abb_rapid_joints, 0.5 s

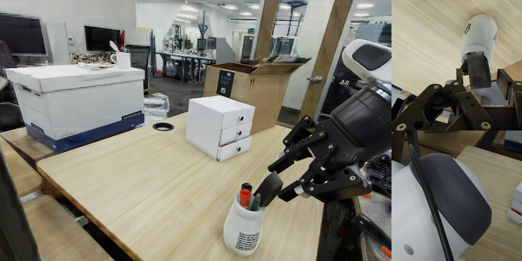R joints -14 -26 68 -168 -6 183 30, 326 293 160, 53 9 -84, -51 83 -23, 47. Camera 323 600 345, 44 -81 -39, -85 -51 10
MoveAbsJ [-13.9,-26.2,68.0,-168.3,-5.8,182.5,29.7], vmax, fine, tool0;
g_MoveTo 47.0;

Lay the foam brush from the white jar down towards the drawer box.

MoveAbsJ [-24.1,-25.4,77.4,-168.0,-6.9,187.4,31.5], vmax, fine, tool0;
g_MoveTo 7.5;
